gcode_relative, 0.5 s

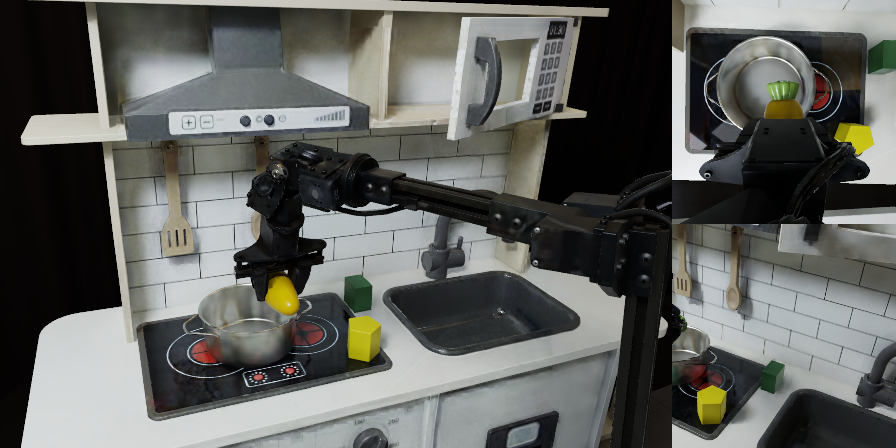R 344 147 107, 33 -3 -94, -4 -100 2, 33. Camera -183 337 398, 84 -41 -36, -43 -90 3

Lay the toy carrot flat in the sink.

G91 G1 X4.6 Y-57.3 Z-4.4 A0.0 B0.0 C0.6 S0.0
